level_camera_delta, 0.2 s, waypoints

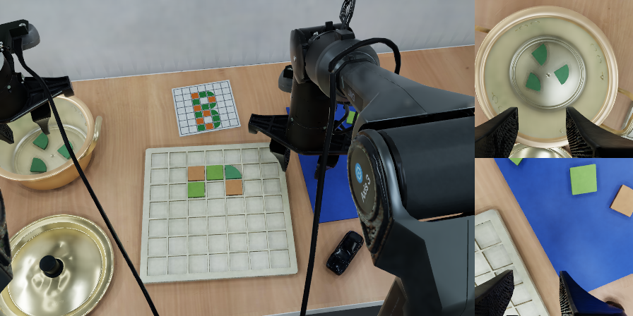R 97 602 350, 2 100 -6, 95 -4 -32, 44. L -294 538 372, -4 99 10, 94 0 34, 44. Camera 655, 0 86 52, 100 0 0

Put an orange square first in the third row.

R541499502502515499501 L500501499500499500499
